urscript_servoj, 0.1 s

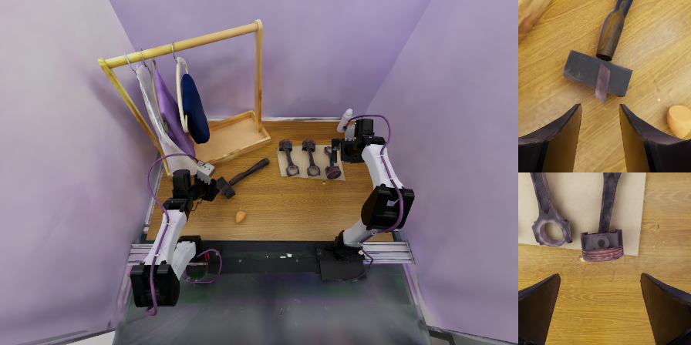R joints -7 94 81 -48 -6 -7, 374 -339 156, 48 4 -88, 3 -100 -3, 86. L joints 0 51 30 -18 30 16, 258 233 124, 67 -49 -56, -54 -84 9, 40. Camera -143 40 976, 49 0 -87, -1 -100 0
servoj([-0.1297, 1.6363, 1.4057, -0.8434, -0.0976, -0.1225]) # right
rq_move(0) # right
servoj([0.0073, 0.8924, 0.5210, -0.3146, 0.5227, 0.2809]) # left
rq_move(135) # left

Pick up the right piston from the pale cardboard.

servoj([-0.1011, 1.7725, 1.5368, -0.9969, -0.0589, -0.1858]) # right
servoj([0.0042, 0.9924, 0.4884, -0.2408, 0.5799, 0.4600]) # left
rq_move(136) # left
